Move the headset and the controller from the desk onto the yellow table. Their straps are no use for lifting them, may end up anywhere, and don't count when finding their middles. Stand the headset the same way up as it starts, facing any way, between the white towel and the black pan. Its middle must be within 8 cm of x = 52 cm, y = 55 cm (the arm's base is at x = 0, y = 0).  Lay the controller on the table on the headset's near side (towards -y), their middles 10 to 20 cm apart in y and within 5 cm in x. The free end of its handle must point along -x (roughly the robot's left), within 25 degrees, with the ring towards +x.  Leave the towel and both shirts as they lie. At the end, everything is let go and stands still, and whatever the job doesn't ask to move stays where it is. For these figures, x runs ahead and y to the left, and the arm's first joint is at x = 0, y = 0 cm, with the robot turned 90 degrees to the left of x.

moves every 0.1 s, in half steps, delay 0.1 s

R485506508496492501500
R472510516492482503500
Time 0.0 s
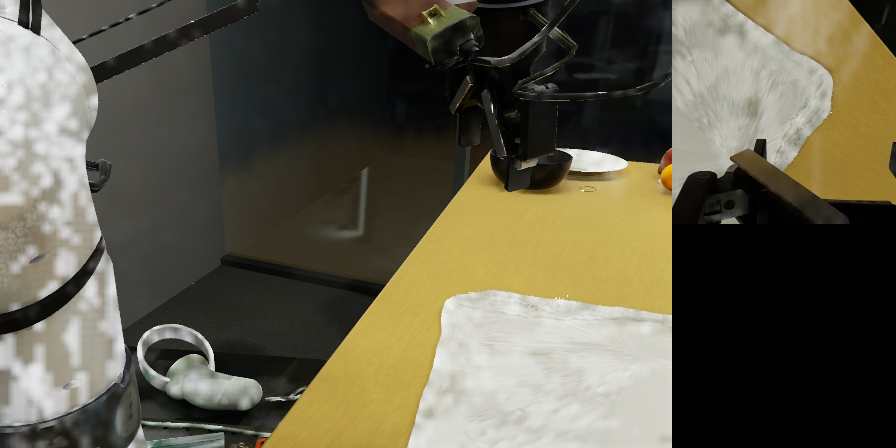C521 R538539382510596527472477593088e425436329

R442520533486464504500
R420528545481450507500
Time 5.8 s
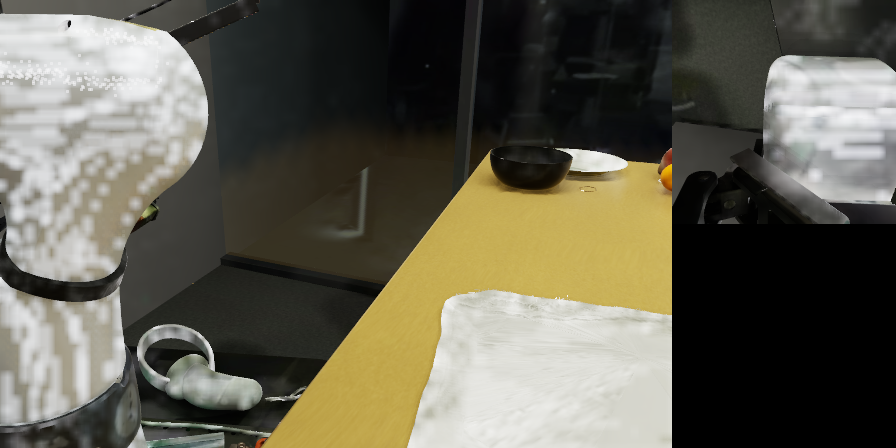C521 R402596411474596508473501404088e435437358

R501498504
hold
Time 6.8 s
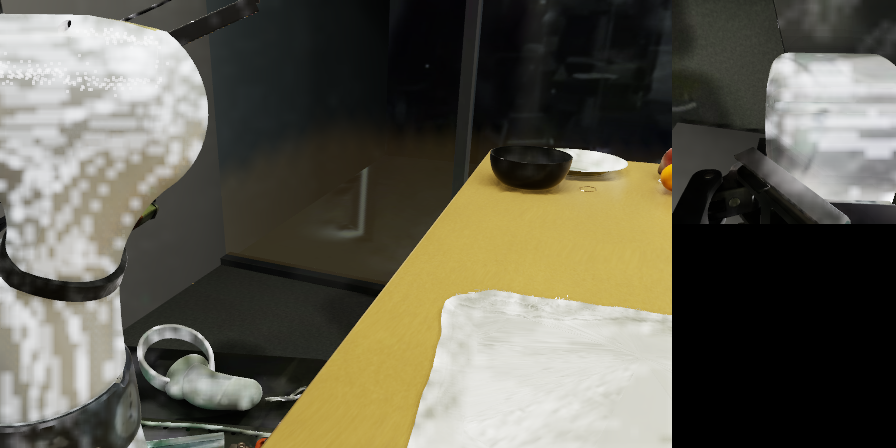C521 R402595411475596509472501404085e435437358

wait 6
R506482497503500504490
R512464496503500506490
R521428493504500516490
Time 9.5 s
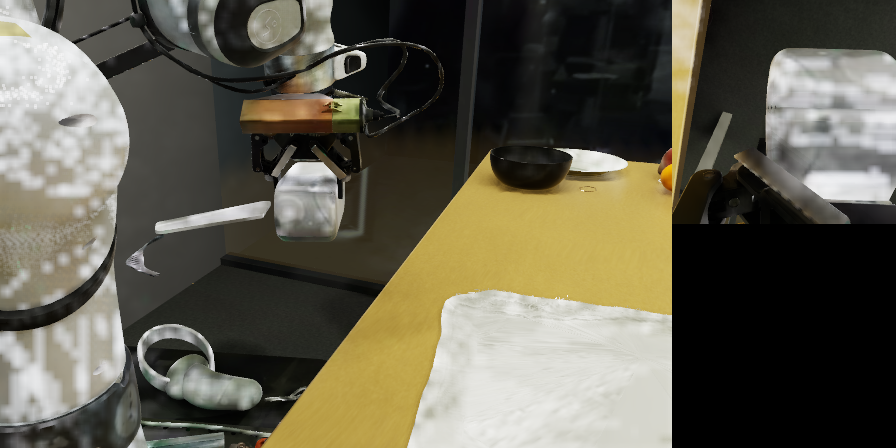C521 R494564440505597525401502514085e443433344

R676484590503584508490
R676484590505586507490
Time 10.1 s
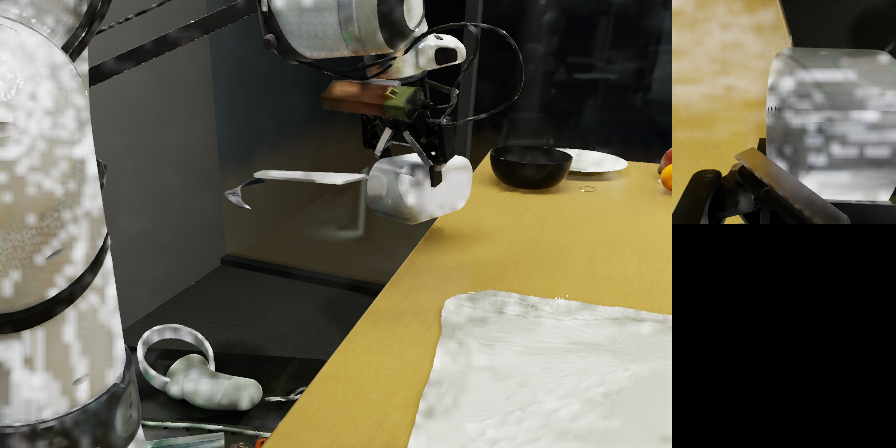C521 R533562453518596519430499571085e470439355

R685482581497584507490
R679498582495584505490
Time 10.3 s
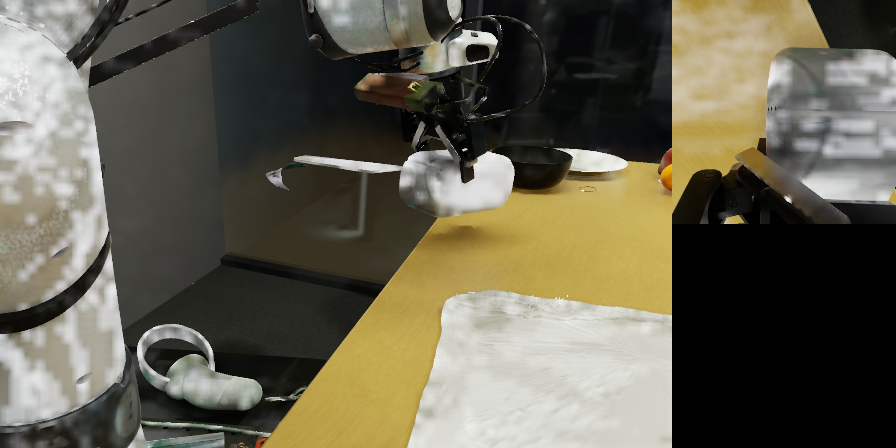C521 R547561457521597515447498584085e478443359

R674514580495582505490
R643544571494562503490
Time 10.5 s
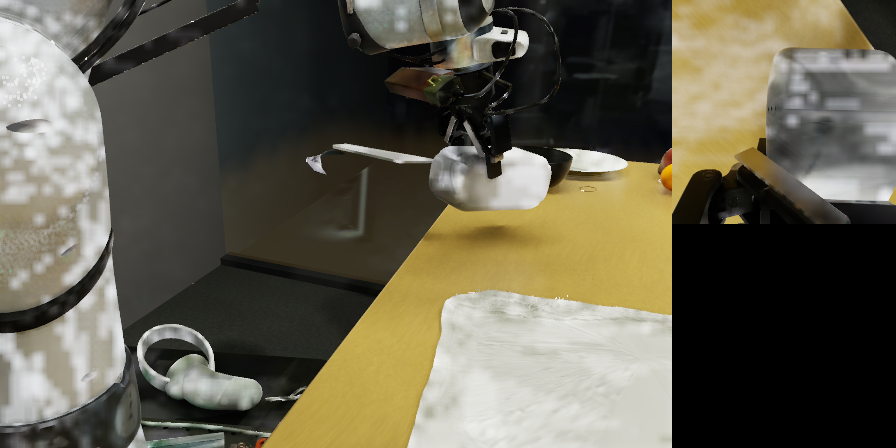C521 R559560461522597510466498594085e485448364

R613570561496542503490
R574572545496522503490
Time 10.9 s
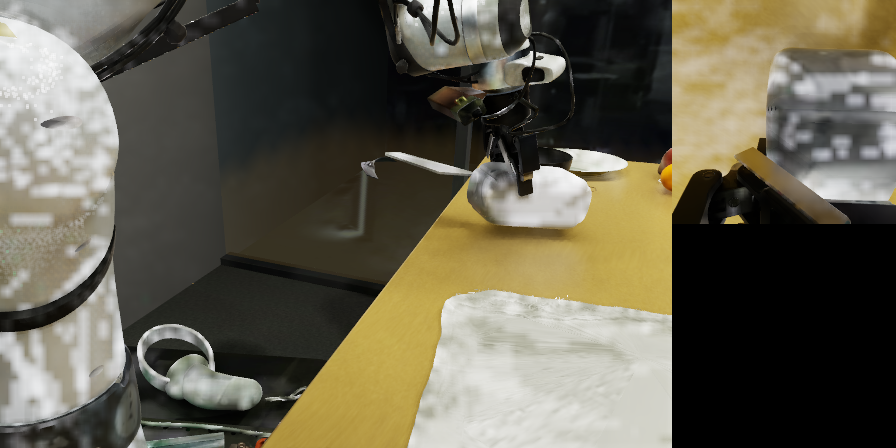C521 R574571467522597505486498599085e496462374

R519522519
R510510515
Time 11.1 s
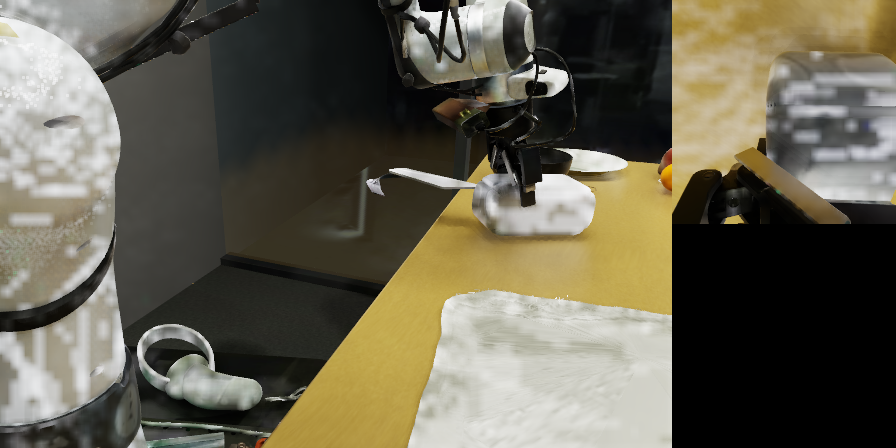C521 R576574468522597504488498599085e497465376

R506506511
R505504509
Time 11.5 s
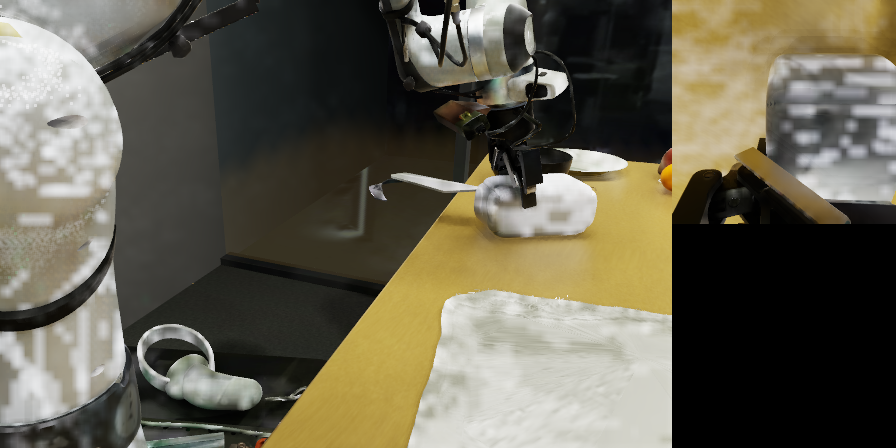C521 R577575469523597504488499599084e498466377

R501502504
hold
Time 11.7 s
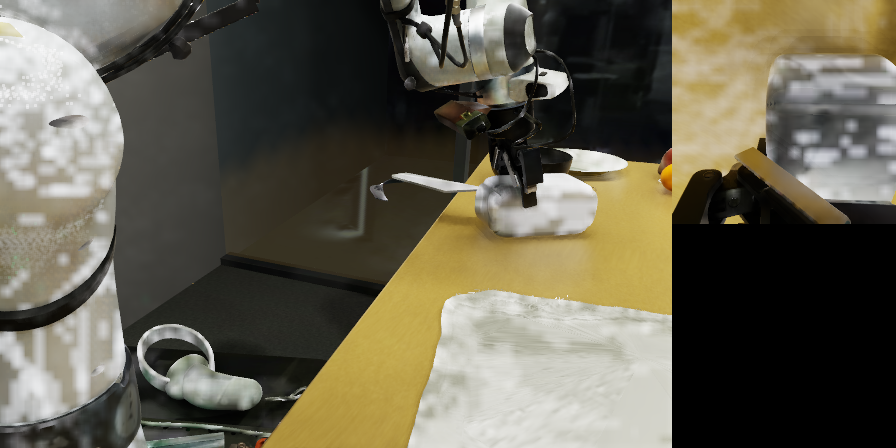C521 R577575469523597503488499599084e498467377

hold
hold
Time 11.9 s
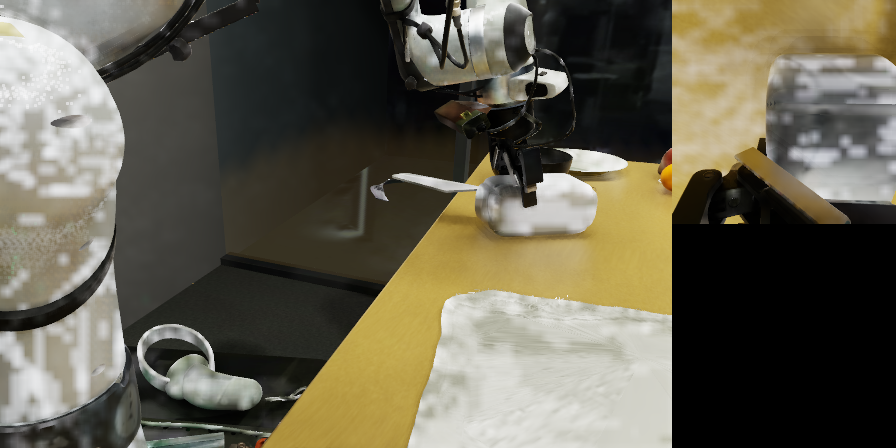C521 R578575470523597503488500599084e498467378

hold
R497502496
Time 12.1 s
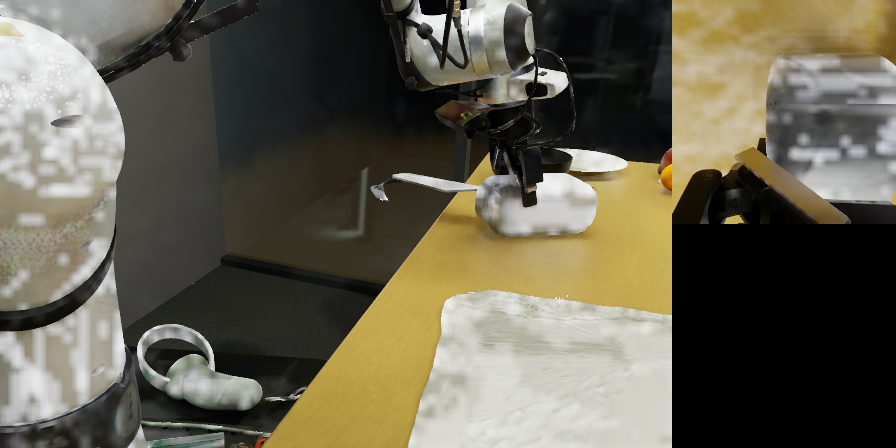C521 R578575470523597503488500599084e498467378

R497502496
R497502496
R497502496
R497502496
R497502496
R497502496
R497502496
R497502496
R497502496
R497502496
R497502496
R497502496
R497502496
R497502496
R497502496498500500514
R497502496
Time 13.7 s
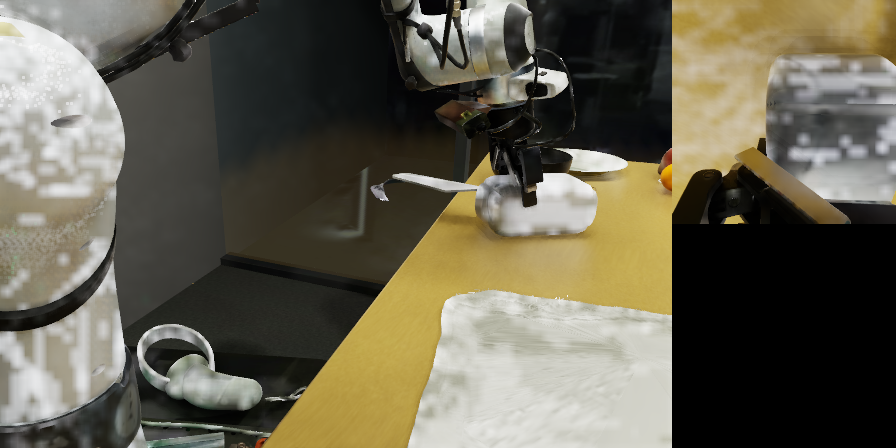C521 R578575470523597503488500599084e498467378

R497502496
hold
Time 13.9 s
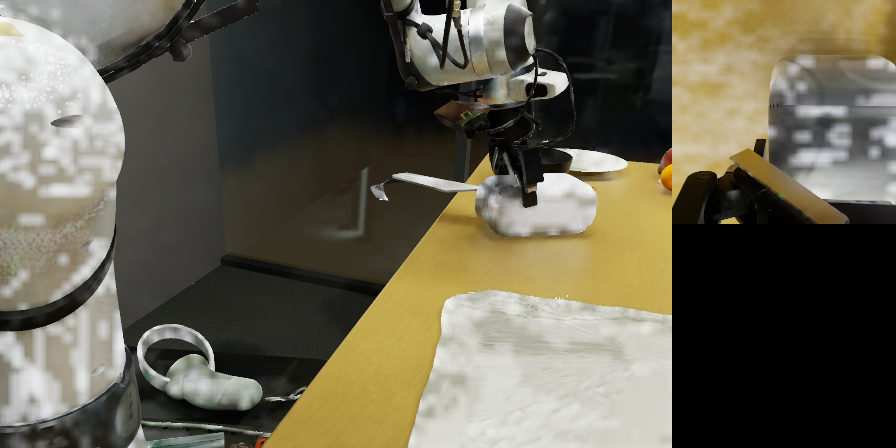C521 R577576469522598502489501599088e498467378

R503498504
R503496504
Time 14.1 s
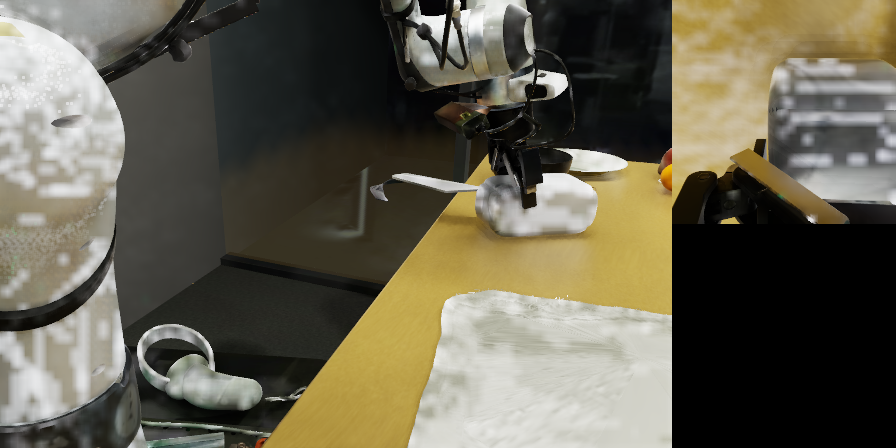C521 R577576469522598502489501599088e498467378

R503496504
R503496504
R503496504
R503496504
R499480504
R494462503
R486426502
R477396497
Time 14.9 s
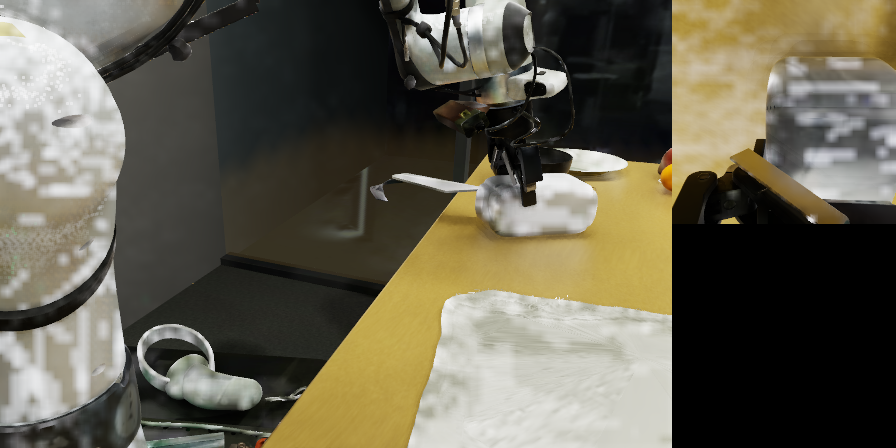C521 R577574470523597502488501599088e498467378

R441384471497490505500
R405386448493480509500
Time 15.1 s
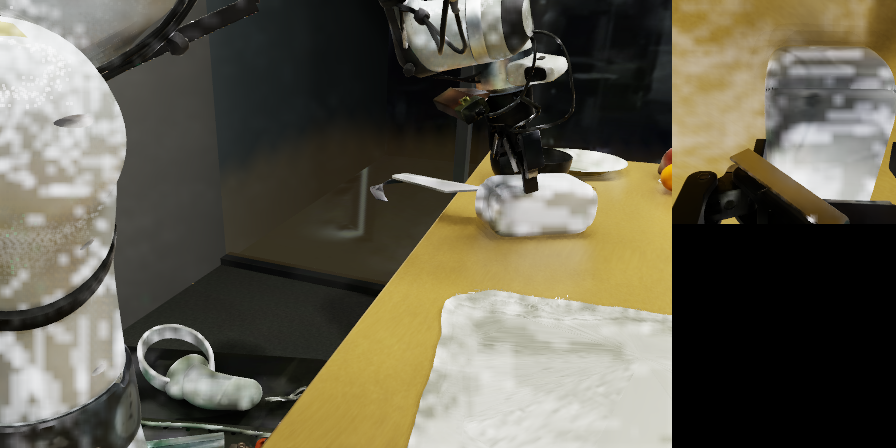C521 R577567470524597502488501599088e496464377

R366430416488470514500
R343472389486464516500
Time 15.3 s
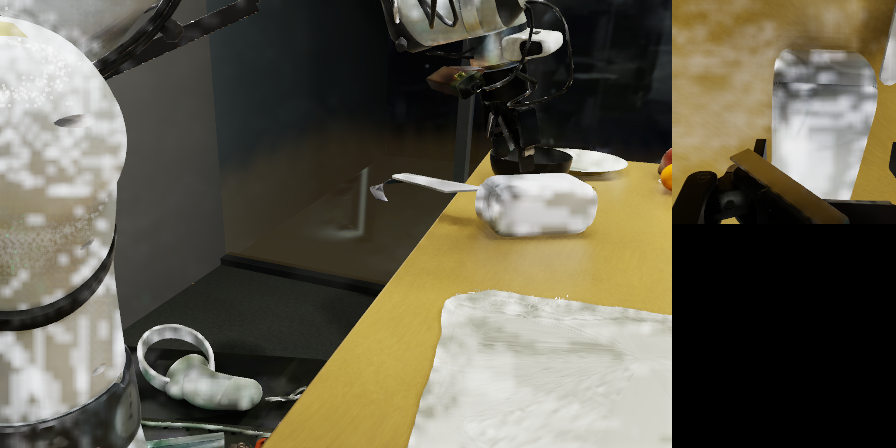C521 R572559468523597502484502599088e492458374

R332506368486462516500
R331522360486460516500
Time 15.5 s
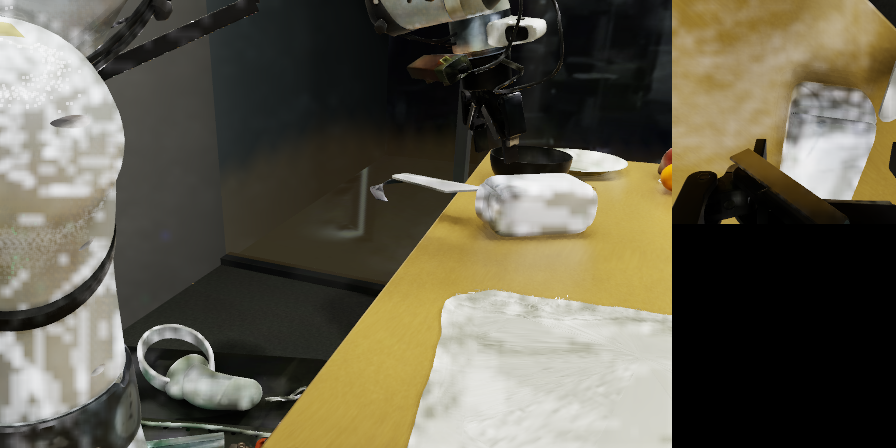C521 R562557462520598499475506597088e486452369

R333524362490460516500
R336522366492460515500
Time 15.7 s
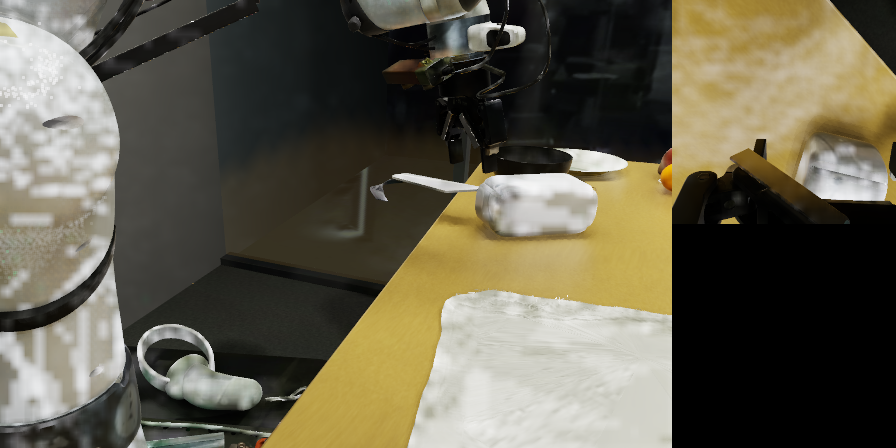C521 R551559453516599496466510593088e481446364

R338520367494460513500
R340516371496460513500
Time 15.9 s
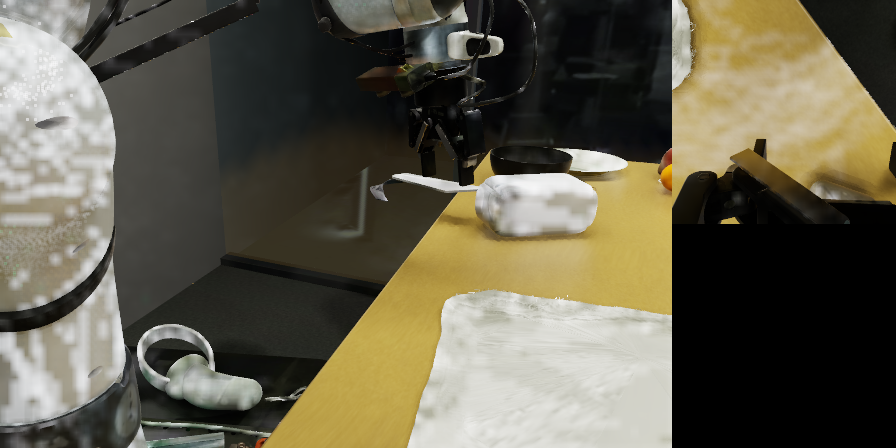C521 R539562445512599493456511589088e474441360

R342516371498458512500
R347516372498458510500
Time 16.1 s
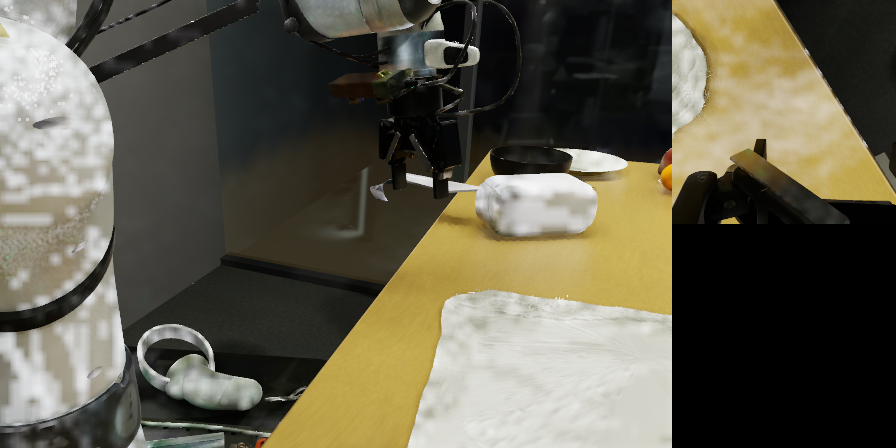C521 R528564436508599492447512584088e467438355

R349516376498460510500
R348518380498460510500
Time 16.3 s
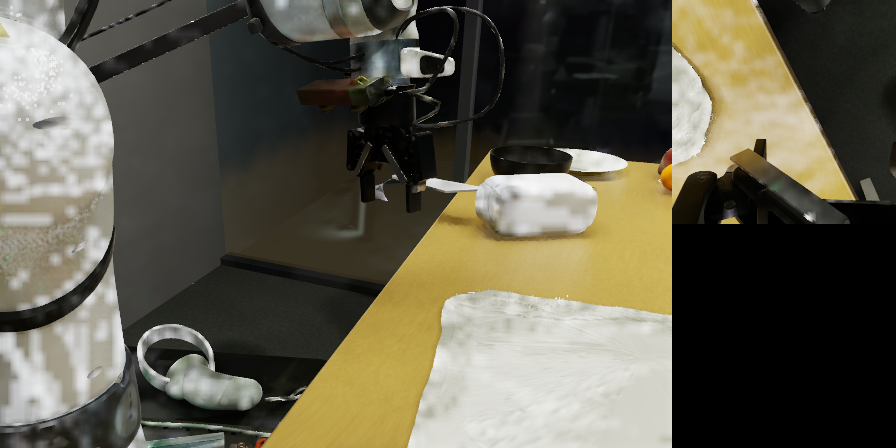C521 R516566427505599490438511578088e459435350

R344522393500460510500
R341524403502460510500
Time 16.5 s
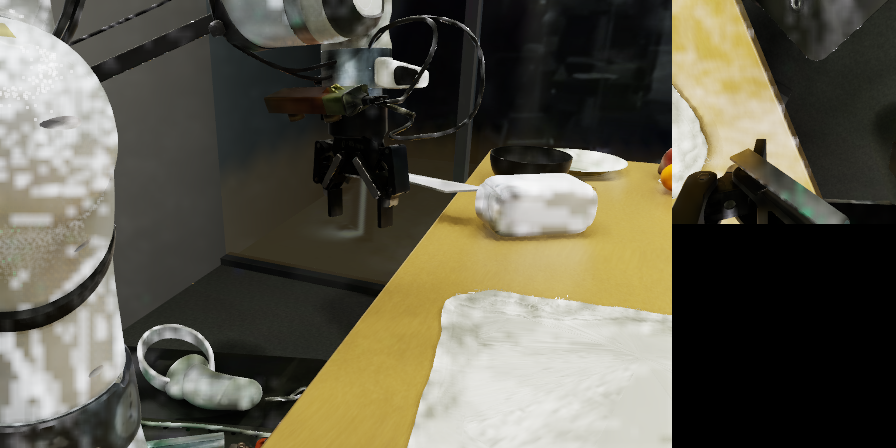C521 R508568421502599488432510573088e453434347

R338530418501460508500
R337534430503460508500
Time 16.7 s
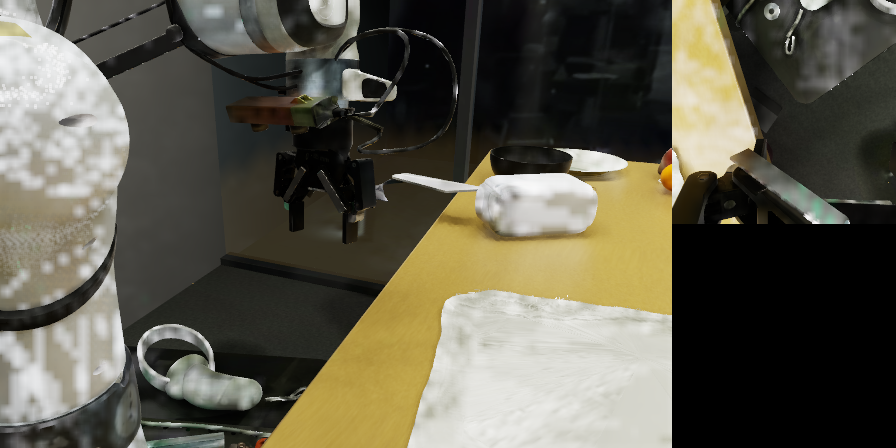C521 R492571412498599486423508564088e444433341

R338540446504460510500
R338544458504460510500
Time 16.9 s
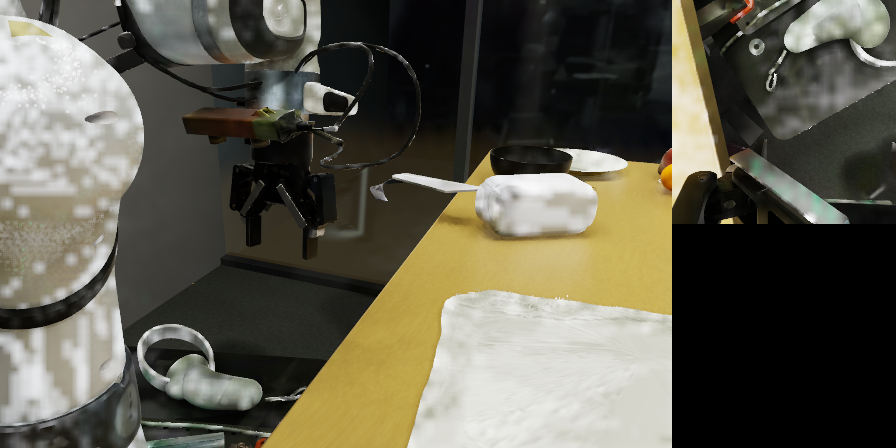C521 R479574407496599484417506556088e439433336

R348548475504462510500
R356550488504464512500
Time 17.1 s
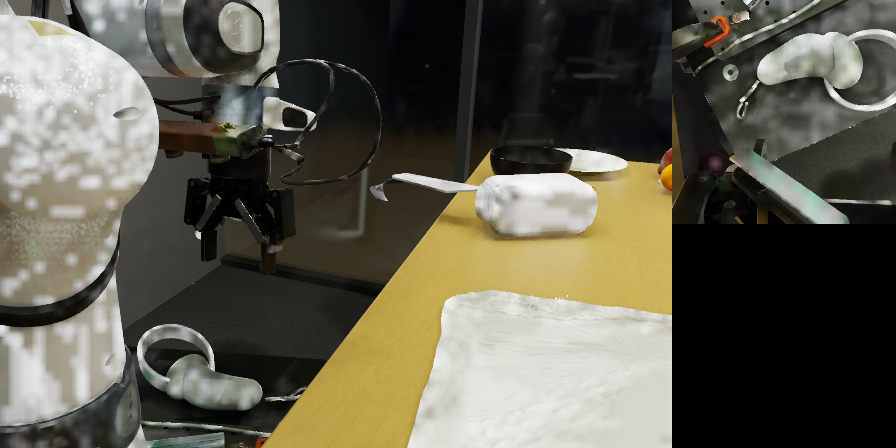C521 R466578404494598483412503547088e436433333

R379544501505468509500
R398542510504474512500
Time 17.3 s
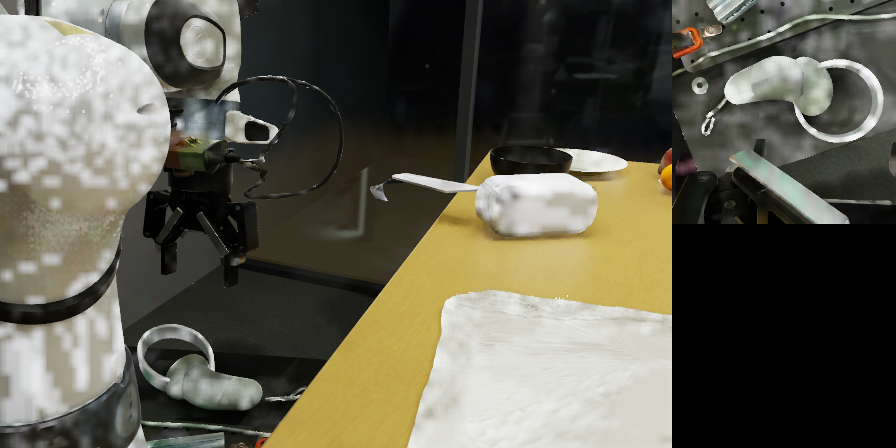C521 R455581402494598482408501539088e435434332

R424536516504480510500
R440532517504486510500
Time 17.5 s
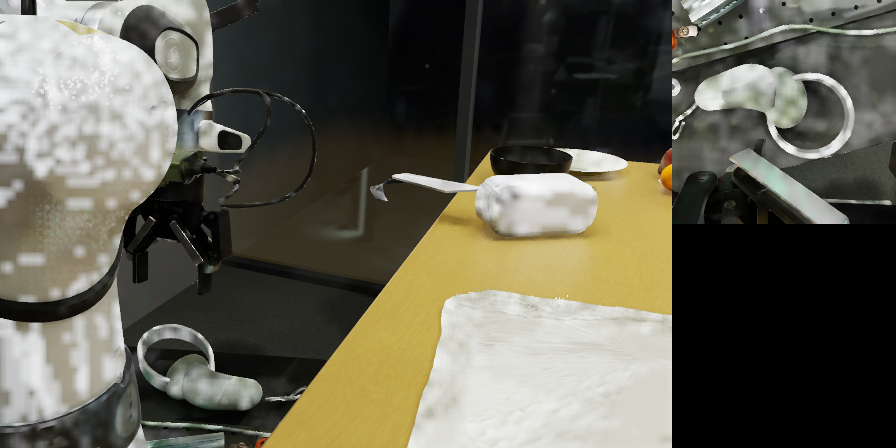C521 R448583402493598481405500532088e436433334

R460522518503492508500
R475514520505496507500
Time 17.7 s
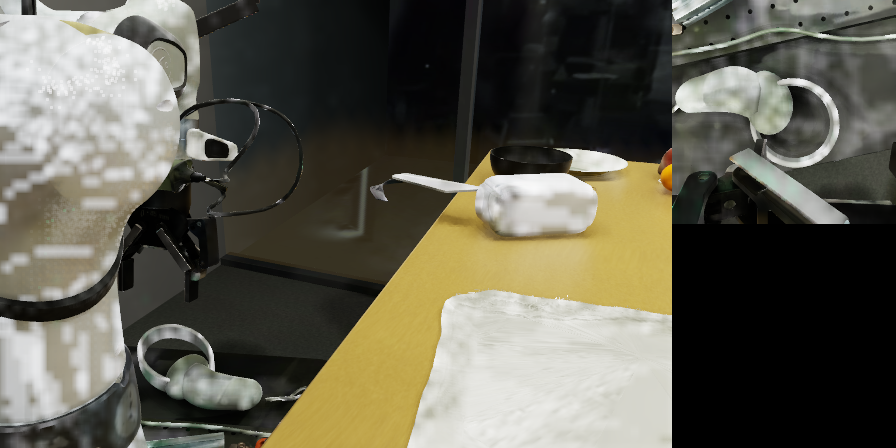C521 R444585402493598480404499529088e437433336

R485506521505498505500
R491502520505500503500
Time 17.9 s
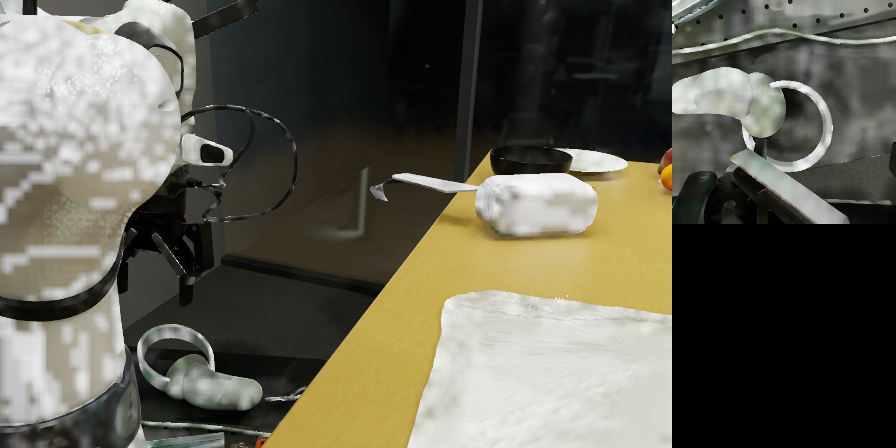C521 R442586402492598480404498528088e438433338

R493502519505500503500
R493500519507500503500
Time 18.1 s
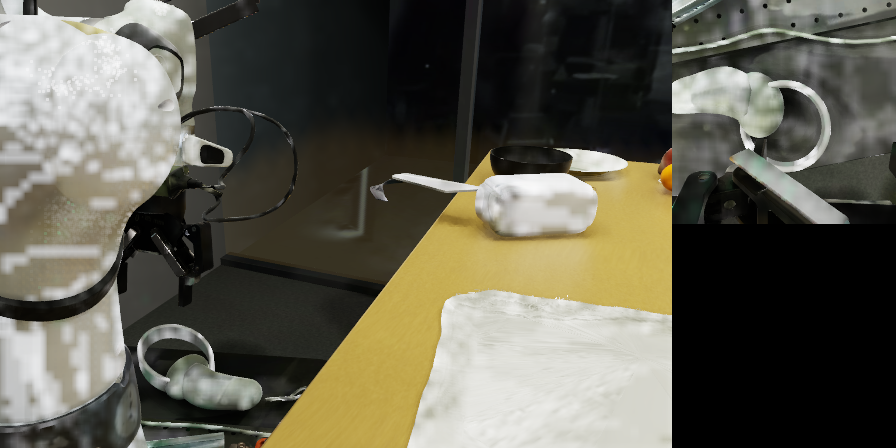C521 R442587402492598480404497528088e438433338

R494502515
R497502509
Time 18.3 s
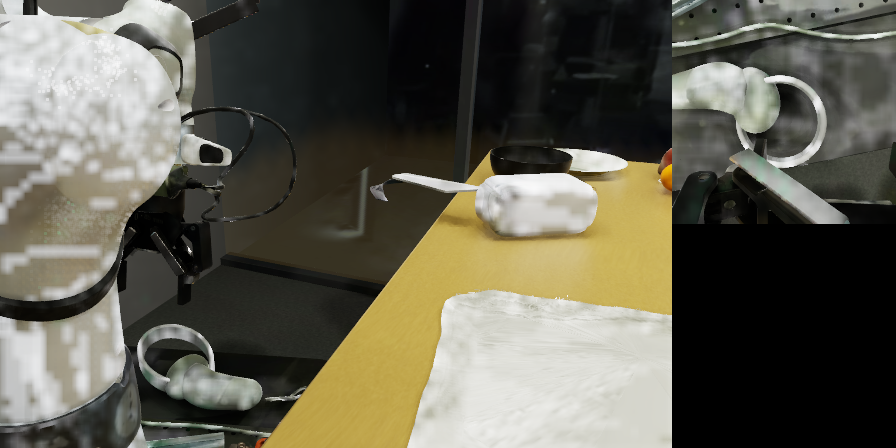C521 R441587403491598482404496527088e438433338

R501502504
R504500501
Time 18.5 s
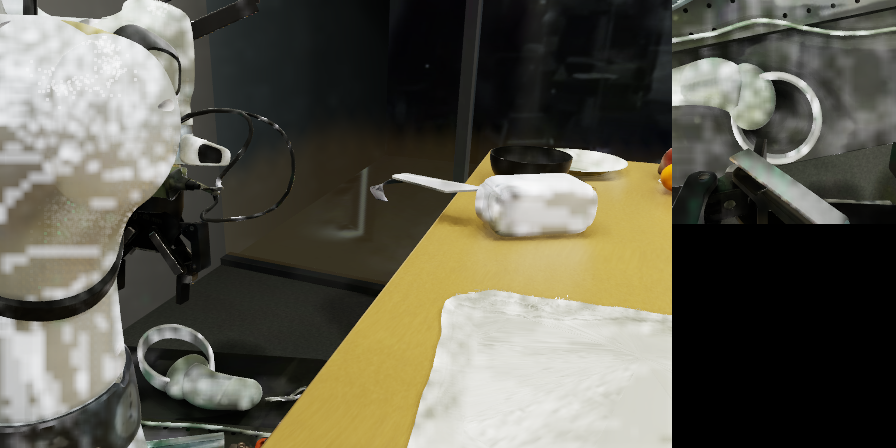C521 R441587404490598483404495527088e438433339

R504500501
hold
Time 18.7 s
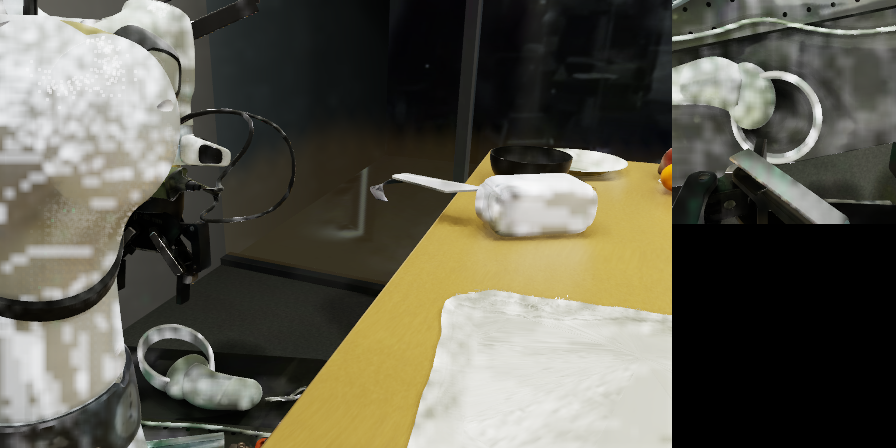C521 R441587404490598483404495527088e438433339

hold
hold
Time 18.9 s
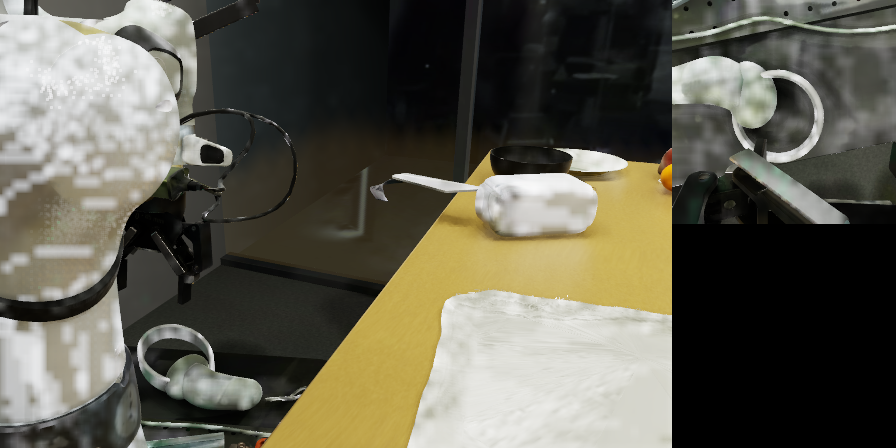C521 R441587404490598483404495527088e438433339

hold
R497512496498500500460
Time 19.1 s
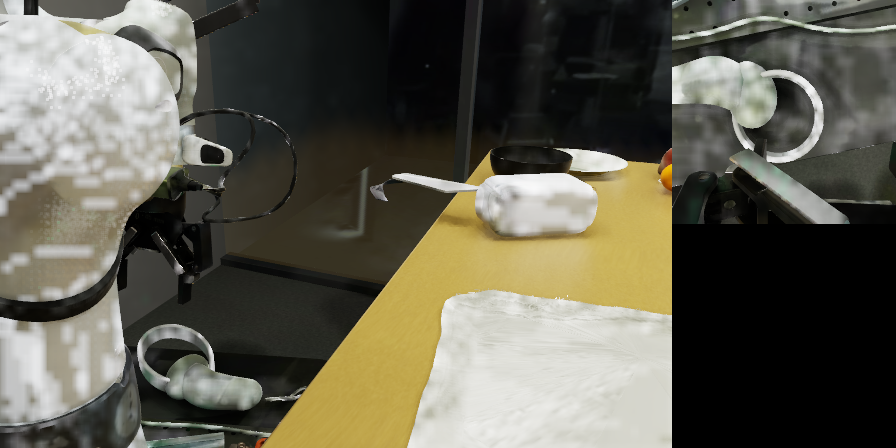C521 R441587404490598483404495527088e438433339

R495524495498498498460
R495540491498498498460
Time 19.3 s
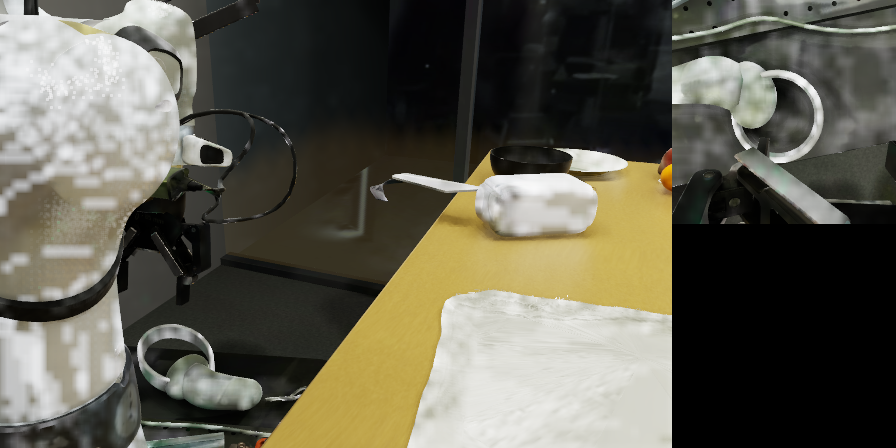C521 R441587404490598483404495527080e438433340

R494552487498498498467
R498556484498498498477
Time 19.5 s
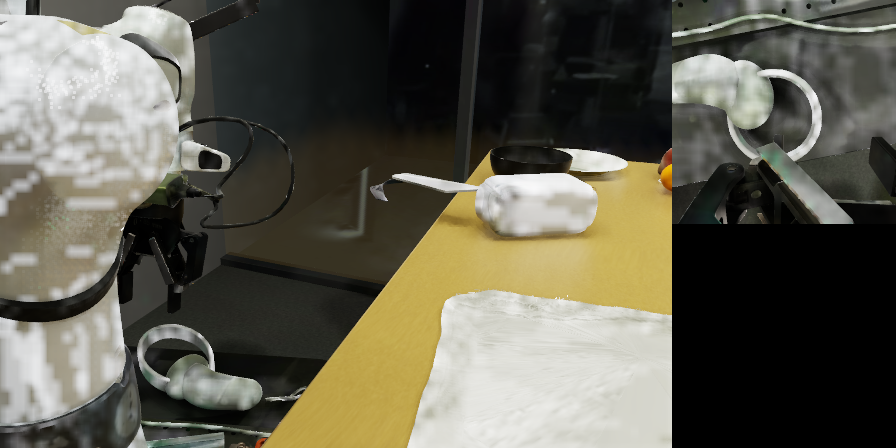C521 R440589404490598483404495526060e440433343

R497558480497500496486
R499558480
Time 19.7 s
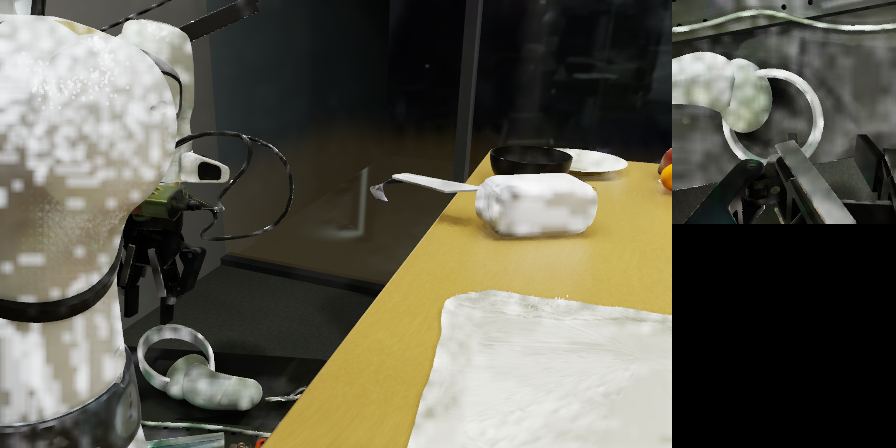C521 R440593404490598483403495525044e442434348

R497556480
R497552480
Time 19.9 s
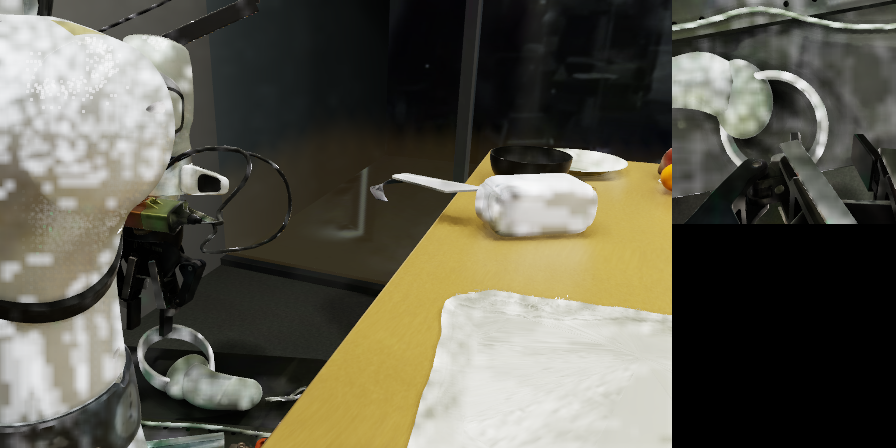C521 R440597403491598483403495525042e446435353

R495548481
R499534482
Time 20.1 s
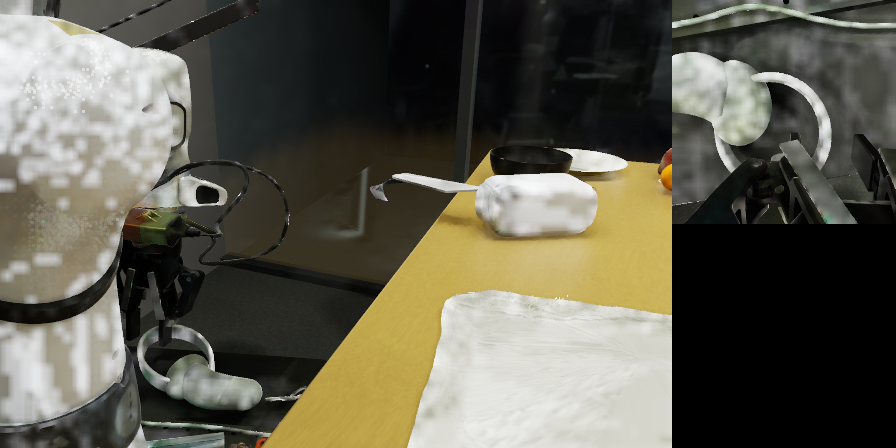C521 R439600403491598483403496525042e449436358

R502522486
R504510487
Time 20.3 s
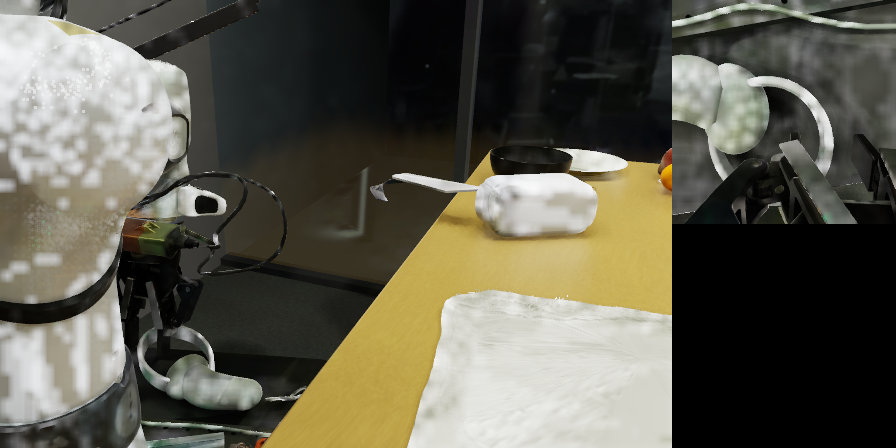C521 R439603402491598482403495525042e452437361

R505504491
R507502493
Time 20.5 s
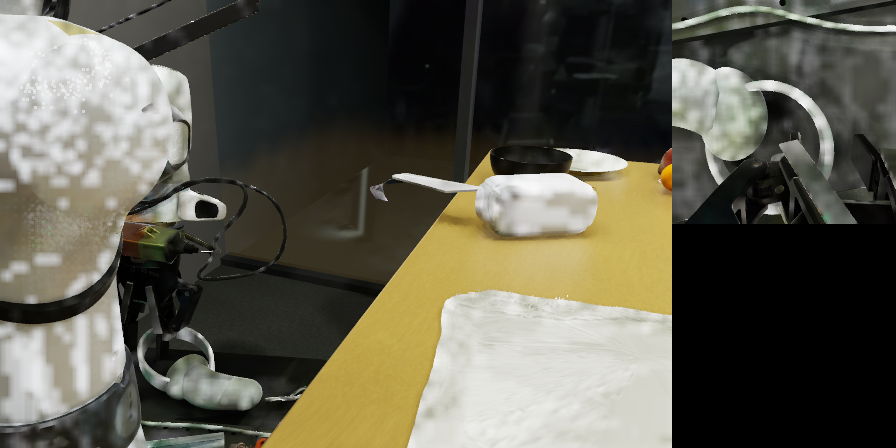C521 R439603402490598482403495525042e453438362

R507502493
R505500493
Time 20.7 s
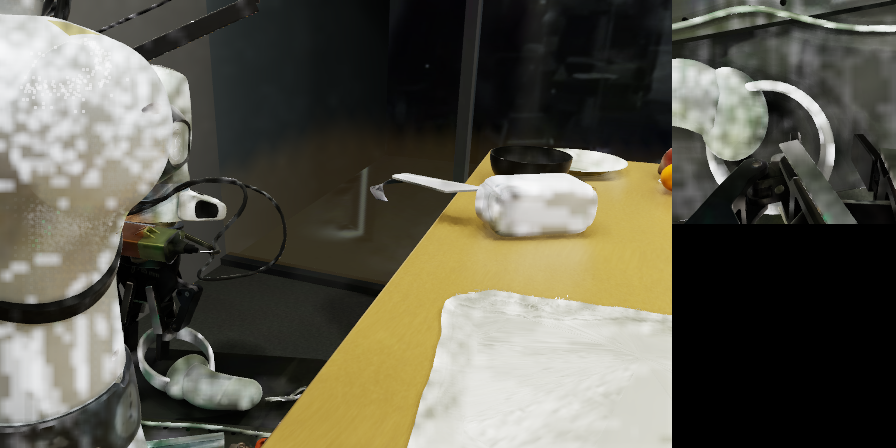C521 R439604402490598482403495526042e453438362

R503500493
R499500494
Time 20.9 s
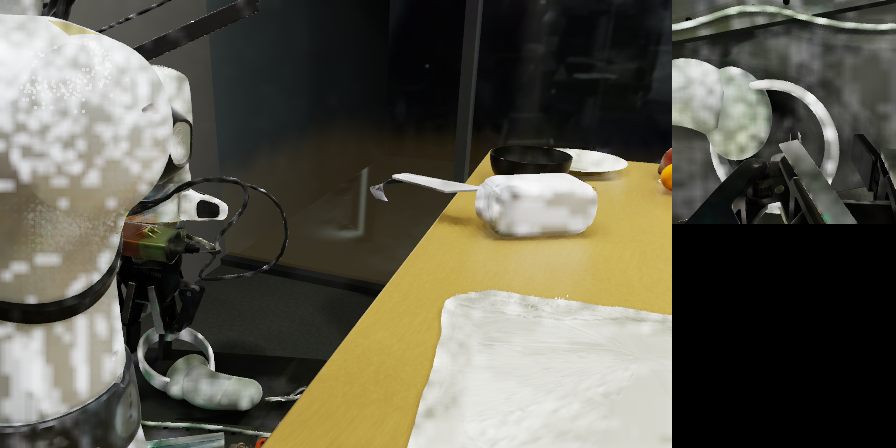C521 R439604402491598482404496526042e453438362

R499500494
R499500496
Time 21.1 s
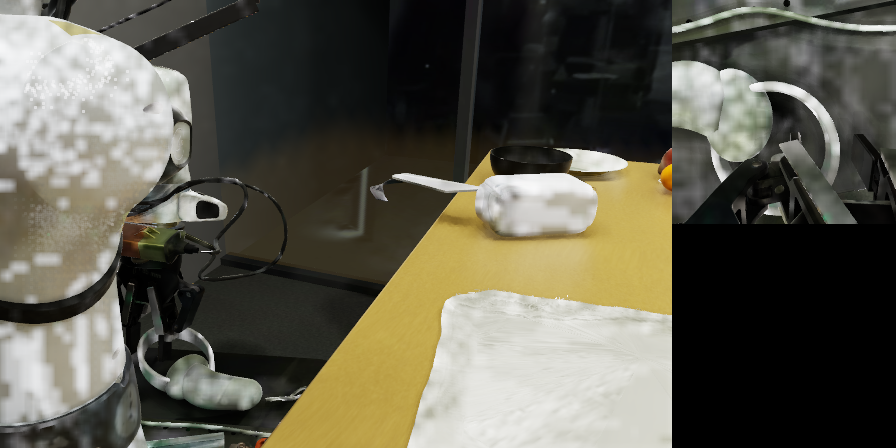C521 R439604401491598482404496526042e453438362

hold
hold
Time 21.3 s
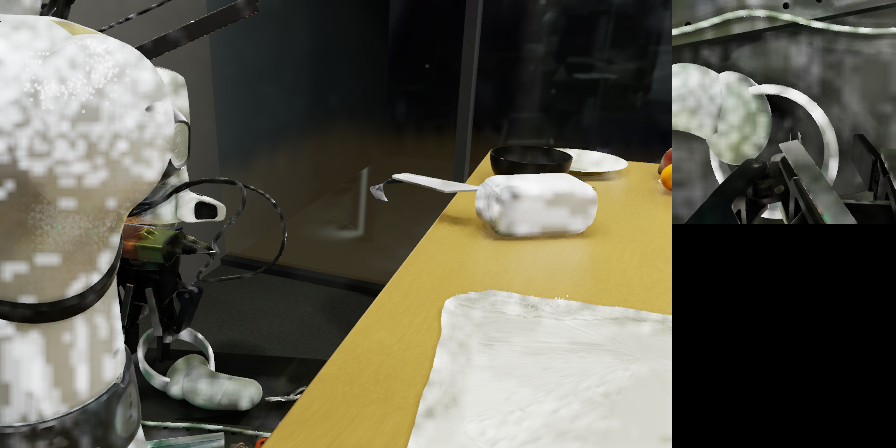C521 R439604401491598482404496526042e453438362

hold
hold
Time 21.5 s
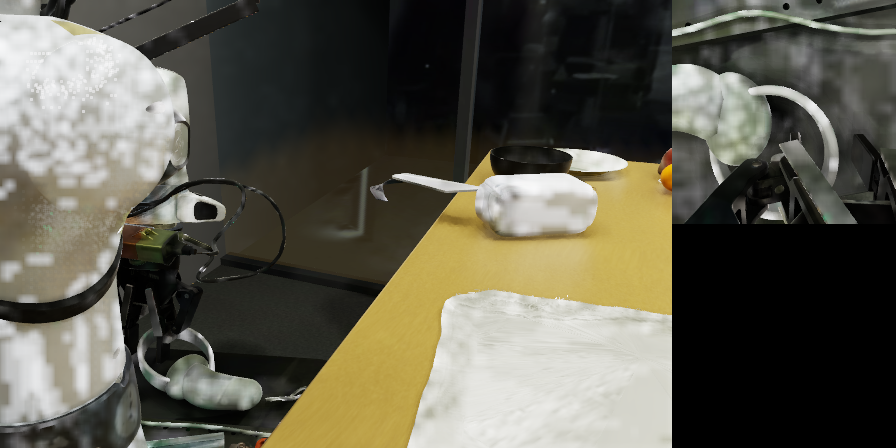C521 R439604401491598482404496526042e453438362

R502498500500500500460
R502498500500500500460
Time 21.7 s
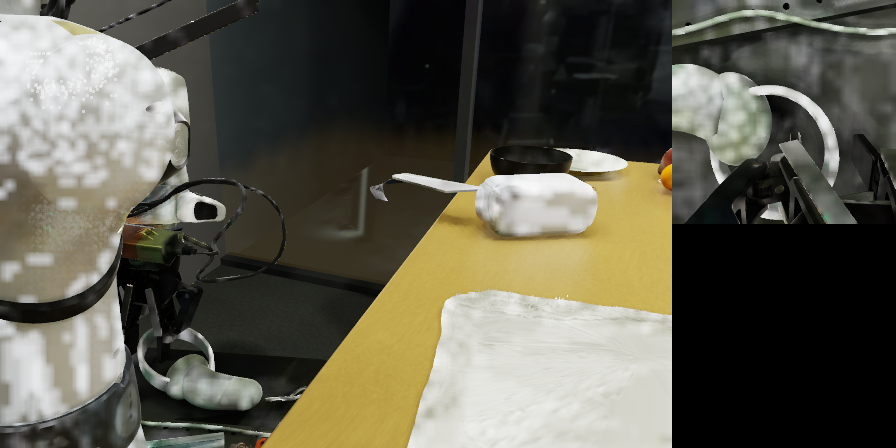C521 R439604401491598482404496526040e453438362

R502498500500500500462
R502498500500500500472
